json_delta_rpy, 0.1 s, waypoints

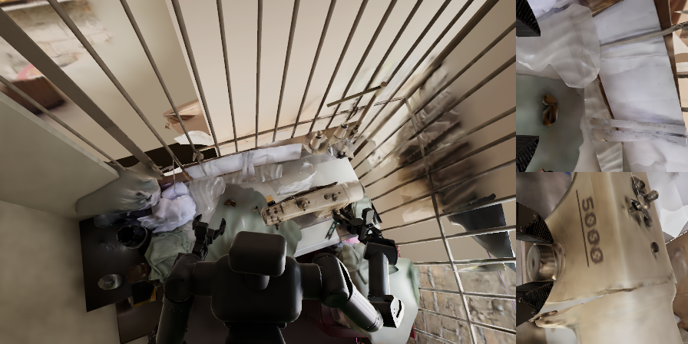R 319 -437 119, 63 45 -63, 32 -89 -32, 45. L 272 228 179, 81 -12 -57, -15 -99 -1, 105. Camera 42 9 1454, 35 -1 -94, 2 -100 1

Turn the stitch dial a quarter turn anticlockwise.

{"right": {"position": {"x": -1.7, "y": 2.3, "z": 0.4}, "rotation": {"roll": -13.4, "pitch": -4.7, "yaw": 0.7}, "grip": 0.40}}
